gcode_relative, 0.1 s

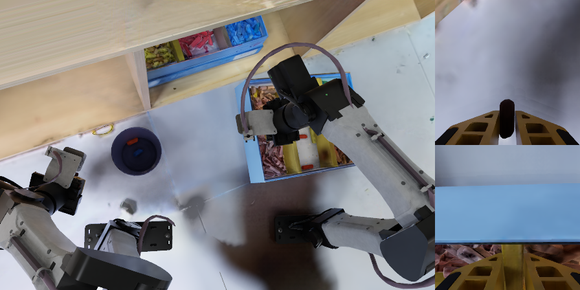R 251 -92 101, -2 8 -100, 99 16 -1, 12. L 137 359 29, 35 -17 -92, -34 -94 4, 10. Camera 129 157 794, 11 -18 -98, -2 -98 18

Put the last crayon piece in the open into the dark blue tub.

T1 G91 G1 X0.0 Y0.0 Z0.0 A0.0 B0.0 C0.0 S0.0
T2 G91 G1 X-1.1 Y-8.9 Z20.8 A1.1 B1.3 C-1.8 S0.0
